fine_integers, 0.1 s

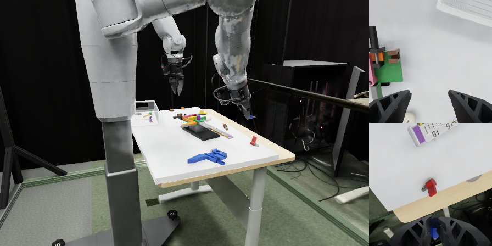R 479 -122 150, 46 17 -87, 20 93 30, 10. L 332 312 170, 5 0 -100, -14 99 0, 40. Camera -75 -883 422, 33 89 -32, 94 -35 0
47905,-12219,14951,3749,26406,3391,1022,33166,31235,17024,-2096,30816,-4,3983

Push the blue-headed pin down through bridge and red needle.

46219,-8471,16189,6474,26263,5418,0,33183,31857,17265,-2129,30836,40,4022
